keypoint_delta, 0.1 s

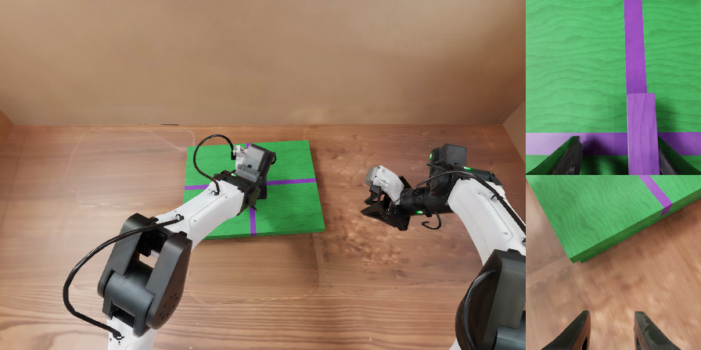R 246 655 344, -60 75 29, 45 1 89, 26. L -47 726 452, -7 80 60, 100 4 6, 43. Camera 783, 0 83 55, 100 0 0

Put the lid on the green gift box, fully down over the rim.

R500500500498499496502499505 L509484497510494507501497506
